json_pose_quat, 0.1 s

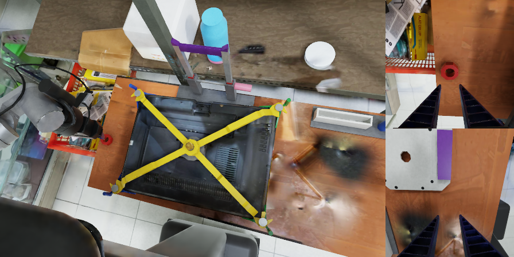R 224 -560 110, -3 -8 -100, -100 2 2, 37. L 286 342 66, 0 0 -100, 3 -100 0, 34. Camera 179 -173 854, 22 23 -95, 18 -96 -20
{"right": {"position": [0.224, -0.560, 0.110], "rotation": [0.037, 0.700, -0.713, 0.020], "gripper": 0.037}, "left": {"position": [0.286, 0.342, 0.066], "rotation": [0.002, -1.000, -0.017, -0.001], "gripper": 0.034}}

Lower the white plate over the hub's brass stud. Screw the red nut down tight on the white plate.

{"right": {"position": [0.223, -0.586, 0.105], "rotation": [0.043, 0.692, -0.720, 0.030], "gripper": 0.038}}
